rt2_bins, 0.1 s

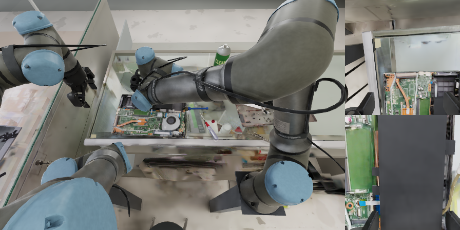R 428 106 159, 5 0 -100, 100 -6 5, 85. L 308 339 340, 5 -1 -100, 100 -6 5, 88. Camera -104 -16 850, 54 3 -84, 3 -100 -2

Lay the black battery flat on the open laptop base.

0 128 128 127 128 128 128 124 128 128 128 128 128 128 0
